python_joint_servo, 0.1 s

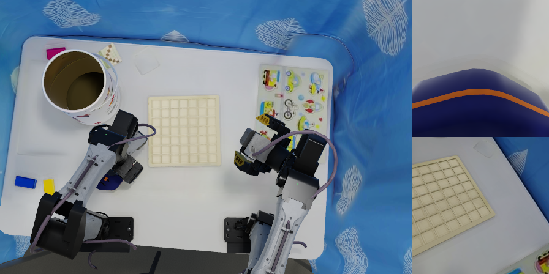R joints -22 56 51 -57 -51 -75, 239 -186 216, 56 62 -56, 82 -50 27, 94. L joints -19 86 46 -57 -3 19, 189 174 30, -10 10 -99, -62 -78 -1, 85. Camera 81 -79 1364, 14 0 -99, 1 -100 0
right.servo_j([-0.378, 0.981, 0.890, -1.002, -0.885, -1.316])
right.gripper.move(0.094)
left.servo_j([-0.337, 1.506, 0.801, -0.999, -0.051, 0.330])
left.gripper.move(0.085)

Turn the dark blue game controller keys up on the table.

right.servo_j([-0.379, 0.984, 0.892, -1.002, -0.885, -1.316])
left.servo_j([-0.338, 1.512, 0.750, -0.980, -0.044, 0.316])
left.gripper.move(0.079)
